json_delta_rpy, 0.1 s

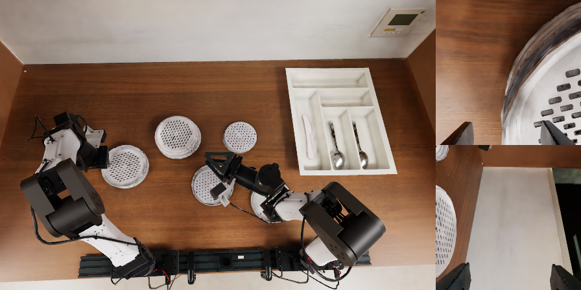R 279 48 180, 49 87 -2, 2 2 100, 49. L 313 414 43, -1 -2 -100, 3 -100 2, 42. Camera 35 45 931, 36 -3 -93, -3 -100 2

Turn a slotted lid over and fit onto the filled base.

{"left": {"grip": 0.39}}
